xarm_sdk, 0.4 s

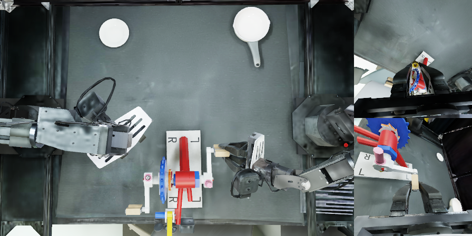R -70 -122 142, 27 77 -58, 90 1 43, 16. L -39 116 205, 1 -2 -100, 68 -74 2, 17. Camera -21 -3 832, 6 1 -100, 0 -100 -1
right.set_servo_cartesian([-69.9, -121.7, 142.0, 143.5, -43.7, 117.6])
right.set_gripper_position(220)
left.set_servo_cartesian([-39.0, 115.6, 205.1, 178.8, 0.5, 42.6])
left.set_gripper_position(235)

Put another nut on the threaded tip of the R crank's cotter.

right.set_servo_cartesian([-69.9, -121.7, 142.0, 143.5, -43.8, 117.5])
right.set_gripper_position(204)
left.set_servo_cartesian([-92.1, 97.8, 218.3, 179.6, -0.2, 42.1])
left.set_gripper_position(0)
